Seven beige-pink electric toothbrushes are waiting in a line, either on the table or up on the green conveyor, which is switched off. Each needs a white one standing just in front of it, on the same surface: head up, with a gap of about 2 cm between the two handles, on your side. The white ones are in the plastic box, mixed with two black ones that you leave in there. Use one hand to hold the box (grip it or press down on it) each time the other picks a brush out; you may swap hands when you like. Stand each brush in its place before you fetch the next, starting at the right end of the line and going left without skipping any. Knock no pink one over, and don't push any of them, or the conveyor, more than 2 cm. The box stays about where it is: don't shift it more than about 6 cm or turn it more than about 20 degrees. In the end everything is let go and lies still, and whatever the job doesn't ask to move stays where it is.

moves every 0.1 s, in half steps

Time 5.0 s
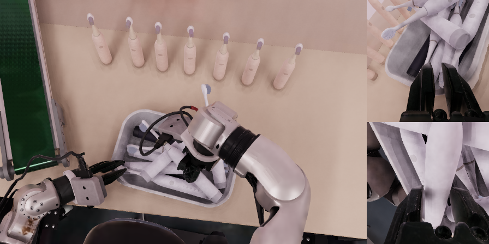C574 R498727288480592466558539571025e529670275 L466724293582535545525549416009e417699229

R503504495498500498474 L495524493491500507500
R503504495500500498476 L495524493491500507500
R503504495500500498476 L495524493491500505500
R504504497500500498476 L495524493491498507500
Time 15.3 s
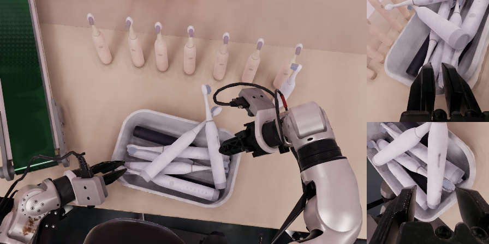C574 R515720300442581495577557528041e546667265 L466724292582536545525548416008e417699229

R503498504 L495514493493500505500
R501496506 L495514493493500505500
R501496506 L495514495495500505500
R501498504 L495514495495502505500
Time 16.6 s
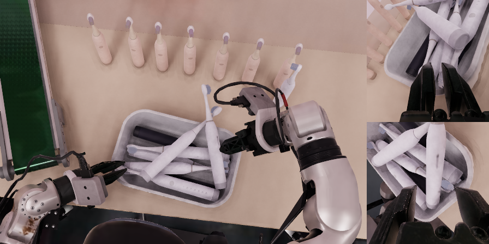C574 R515720301443582496578556528041e545667266 L466724292582536545524548416008e417699229

R484520500494496489500 L493514495495500505500
R476534500491496483500 L495514495495500505500
R474544500491496479500 L495514495495500505500
R478542501493498483500 L495514495495500505500
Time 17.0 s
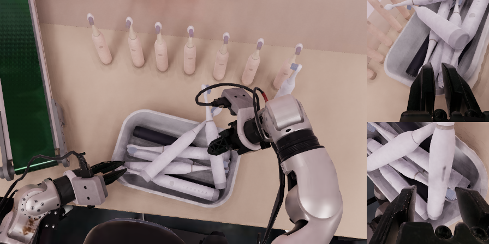C574 R509726301450586490581551529041e540670270 L466724292582536545524548416008e417699229

R486536504496500490500 L495514495495500505500
R494524503 L495514495495500505500
R498518500 L495514495495500505500
R504512497499500496460 L495514495495500505500
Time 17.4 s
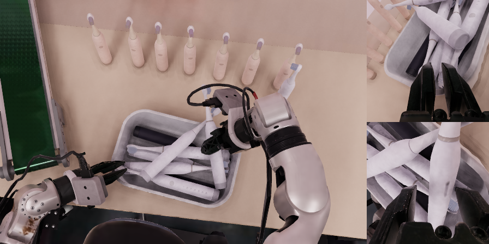C574 R508729302452587490583549528033e537671271 L466724292582536545524548416008e417699229

R504508497499498496460 L495514495495500505500
R501506496498498498474 L495514495495500505500
R503506495498500498477 L495514495495500505500
R501506496498498498477 L495514495495500505500
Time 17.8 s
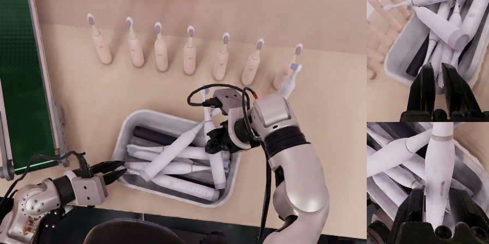C574 R508729302452587490583549528024e537671271 L466724292582536545524548416008e417699229

R501504496500498498477 L495514495495500505500
R504492499502500500490 L495514495495500505500
R507478503506500501490 L495514495495500505500
R510450515519500503490e536470484 L495514495495500505500
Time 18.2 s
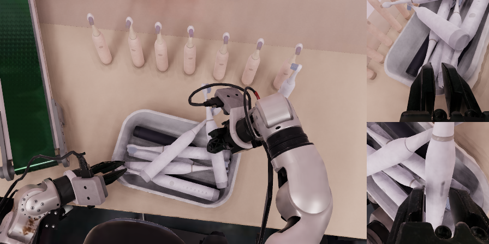C574 R509727303453588492583547530024e539670270 L466724292582536545524548416008e417699229

R514428522531500503490e551462474 L493514495495500505500
R518416528539500504490 L495516495495500505500
R521412529541500506490 L495514495495500505500
R530414536544502507490 L495514495495500505500
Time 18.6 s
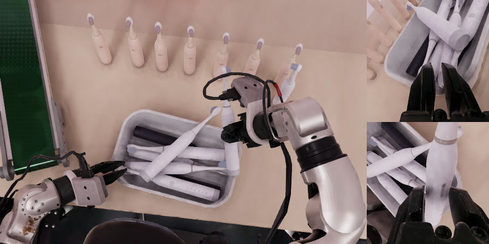C574 R516714307454588512584539537024e548664264 L467724292582536544524548416008e417699229

R526416536546502511490 L495514495495500505500
R524430539547504513490 L493514495495500505500
R528440538546504511490 L493514495495500505500
R526456538548506509490 L495514495495500505500
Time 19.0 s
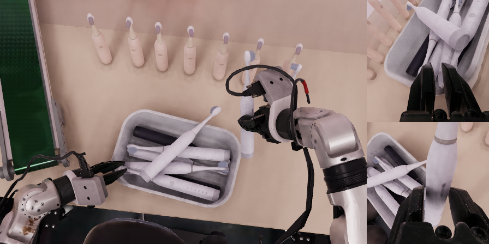C574 R522705312451580534584533543024e554662256 L467724292582536544524548416008e417699229

R528468538550508506490 L495514495495500505500
R526484536550510506490 L495514495495500505500
R524490537550510506490 L493514495495500505500
R520502535551512504490 L493514495495500505500
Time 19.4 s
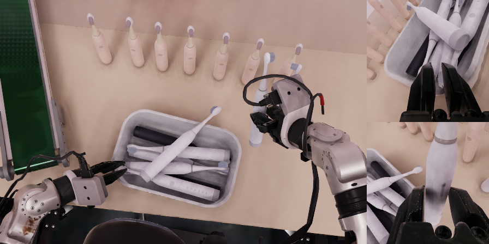C574 R528708316453569555587525543024e558666248 L467724292582536544524548416008e417699229

R518508536553514502490 L495514495495500505500
R509512535553516502490 L495514495495500505500
R507510533551516500490 L495514495495500505500
R502496526538510500490 L493514495495500505500
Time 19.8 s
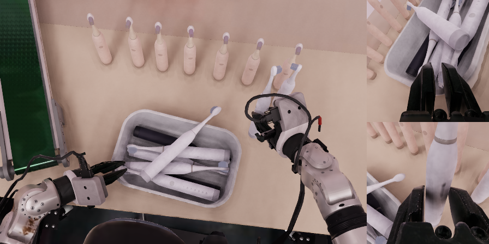C574 R530715319458553574590516540024e559674242 L467724292582536544524548416008e417699229

R502494524534510499490 L493514495495500505500
R501500522532512499490 L495514495495500505500
R502508516530514497490 L495514495495500505500
R508500513522510497490 L495514495495500505500
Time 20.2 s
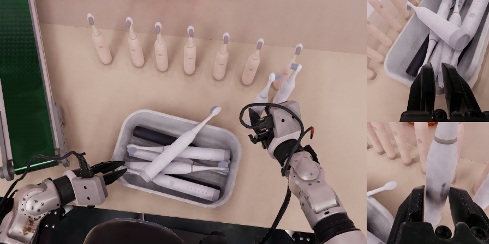C574 R529717322463541584593510536024e557681241 L467724292582536544524548416008e417699229

R506496511520510497490 L493514495495500505500
R504500512520510497490 L493514495495500505500
R502504510522510497490 L495514495495500505500
R504502510522512497490 L495514495495500505500
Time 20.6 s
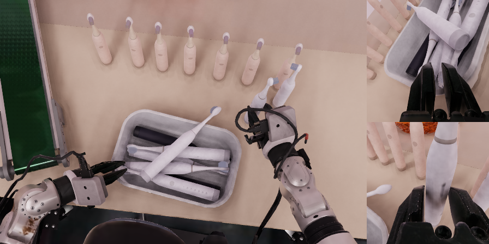C574 R529719323469533589595505531024e555685241 L467724292582536544524548416008e417699229

R502500510522510497490 L495514495495500505500
R501498508520510497490 L493514495495500505500
R503494506514506496490 L493514495495500505500
R504492501508502497490 L493514495495500505500
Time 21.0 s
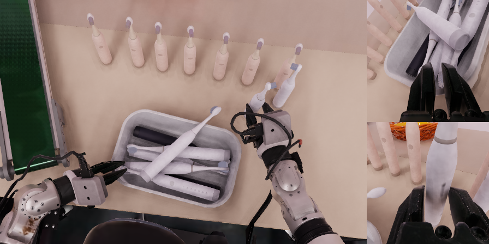C574 R529720324474525593597501526024e552689241 L467724292582536544524548416008e417699229

R502492502 L495514495495500505500
R502492502 L495514495495500505500
R502492500 L495514495495500505500
R500492500 L495514495495500505500
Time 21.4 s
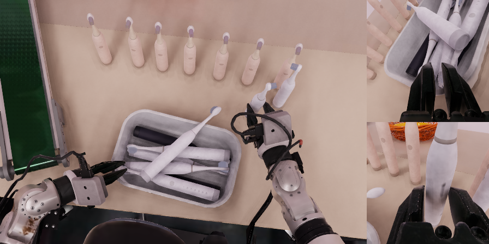C574 R529720324475525593597500526024e552689241 L467724292582536544524548416008e417699229

R500494500 L495514495495500505500
R500494502 L493514495495500505500
R500496500 L493514495495500505500
L495514495495500505500
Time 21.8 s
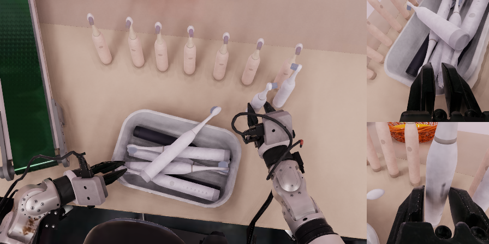C574 R529719325475524594597500526024e552689241 L467724292582536544524548416008e417699229

L495514495495500505500
L495514495495500505500
L493514495495500505500
R497502509498500500490 L493514495495500505500
R496504515496500499490 L495514495495500505500
R493510531493500497490 L495514495495500505500
R488518542490502498490 L495514495495500505500
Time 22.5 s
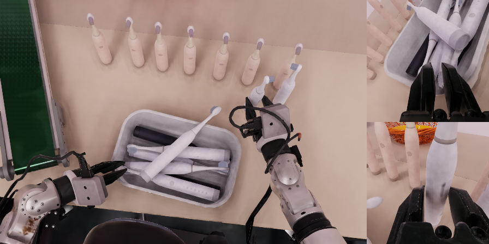C574 R528718329474525594596499527024e551689244 L467724292582536544524548416008e417699229

R488526542490502498490 L493514495495500505500
R493532535490502498490 L493514495495500505500
R499530520491502497490 L495514495495500505500
R502526510495500497490 L495514495495500505500
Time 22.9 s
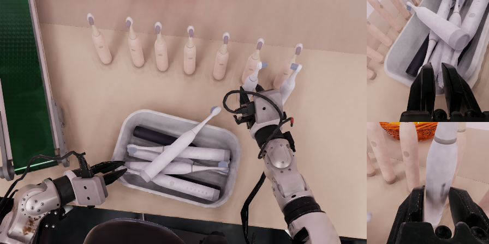C574 R526722334475529593597500526024e547691249 L467724292582536544524548416008e417699229

R500520502 L495514495495500505500
R498512502 L493514495495500505500
R496508501498500498519 L493514495495500505500
R496508501498500498519 L495514495495500505500
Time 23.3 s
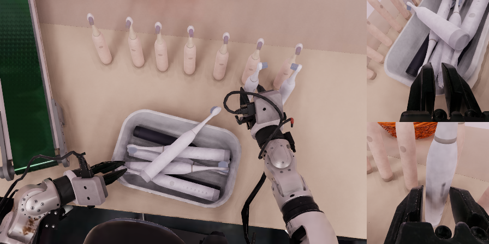C574 R527723334476528593597499526033e546692250 L467724292582536544524548416008e417699229

R494508499496498499515 L495514495495500505500
R494506501 L495514495495500505500
R496506501 L493514495495500505500
R498504500 L493514495495500505500
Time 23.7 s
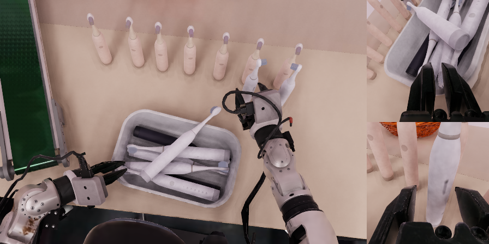C574 R526724334475529592596499526041e546691250 L467724292582536544524548416008e417699229

R500504498 L495514495495500505500
R501500494500496500500 L495514495495500505500
R502498490502492498500 L495514495495500505500
R505492479505482491500 L493514495495500505500
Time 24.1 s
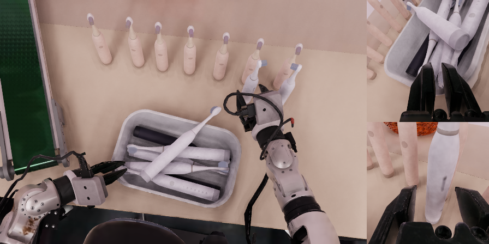C574 R527724333473530591596498529041e547691249 L467724292582536544524548416008e417699229

R505488469506474489500 L493514495495500505500
R504484459508464485500 L495514495495500505500
R501482453507458483500 L495514495495500505500
R498478450507456481500 L495514495495500505500
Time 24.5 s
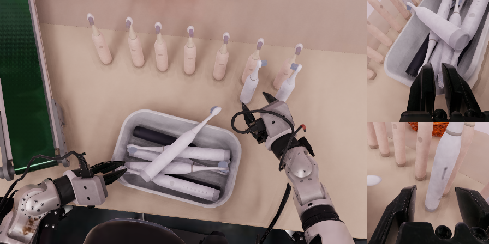C574 R528721326457530585587488548041e552687246 L467724292582536544524548416008e417699229

R496476446509456480500 L493514495495500505500
R491474445509458480500 L493514495495500505500
R490472447509458480500 L493514495495500505500
R486472448507458481500 L495514495495500505500
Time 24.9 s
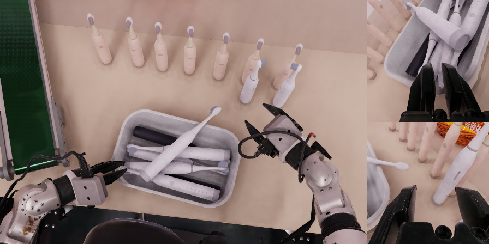C574 R527717317440533573569475568041e556682242 L467724292582536544524548416008e417699229

R482474450507458481500 L495514495495500505500
R477474453507458481500 L495514495494500503500
R473474458507460479500 L495514495495500505500
R468476460507460479500 L495514495495500505500
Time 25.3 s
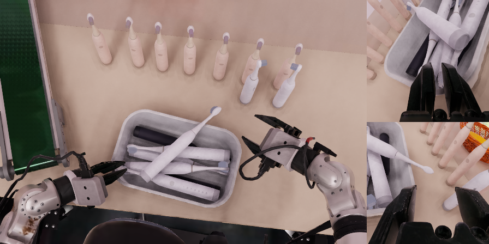C574 R523712309428539557546465582041e558677241 L467724292582536544524548416008e417699229

R464480463507460479500 L495514495495500505500
R461484468507460479500 L493514495495500505500
R459488472507460479500 L493514495493500505500
R456494474507460477500 L495514495495500505500
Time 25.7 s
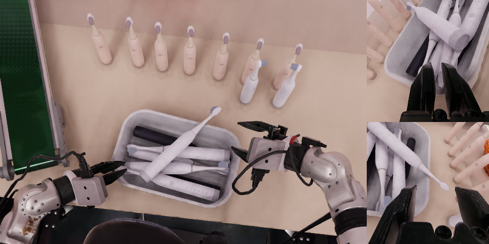C574 R515709304421547540519456588041e559674243 L466724292582536544524548416008e416699229

R454498477507462477500 L495514495493500505500
R452502479505462477500 L495514495494500503500
R453506483503462477500 L493514495494498503500
R455512487503462477500e481514535 L495514495494500503500
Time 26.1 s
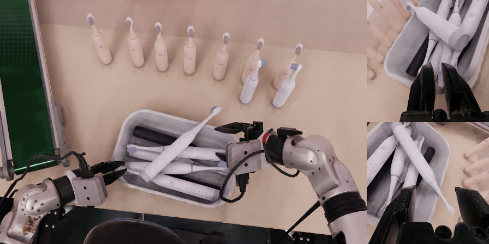C574 R506709300421557522489452587041e557673249 L466724292582536544524549416008e416698229

R458516490504464475500e478516538 L495514495494500503500
R463514498506466475500 L495514495494500503500
R470512503507468477500 L495514495494500503500
R484512500502478486500 L495514495493498505500
